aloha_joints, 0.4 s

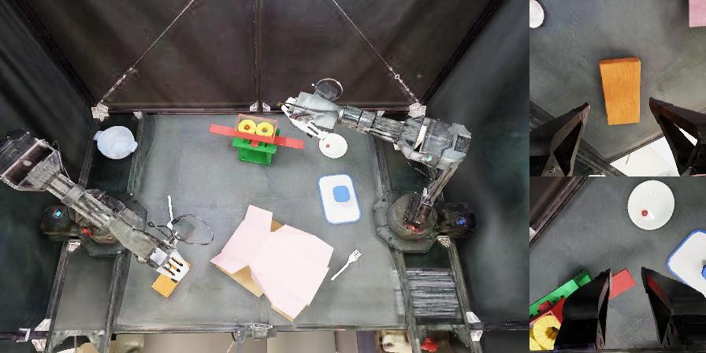R joints -26 9 -1 -21 86 108, 243 -146 176, 29 -21 -93, -68 -74 -5, 32. L joints -33 -10 43 1 59 -89, -142 259 73, 1 1 -100, -58 -81 -1, 69. Camera -308 4 1033, 42 -2 -91, -2 -100 1
[-0.581, -0.176, 0.754, 0.014, 1.025, -1.561, 0.95, -0.460, 0.165, -0.026, -0.361, 1.500, 1.891, 0.43]

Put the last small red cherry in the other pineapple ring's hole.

[-0.581, -0.176, 0.754, 0.014, 1.025, -1.561, 0.95, -0.593, 0.343, 0.065, -0.374, 1.524, 2.363, 0.44]
